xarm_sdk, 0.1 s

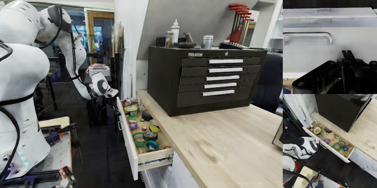R 462 347 -71, 39 -11 -91, 24 97 -2, 0. Camera 177 -537 448, 44 82 -36, 88 -47 2
arm.set_servo_cartesian([462.0, 346.5, -70.7, -179.1, 24.1, 166.3])
arm.set_gripper_position(0)

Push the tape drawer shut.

arm.set_servo_cartesian([550.2, 334.9, -75.3, -179.7, 31.9, 168.0])
arm.set_gripper_position(3)
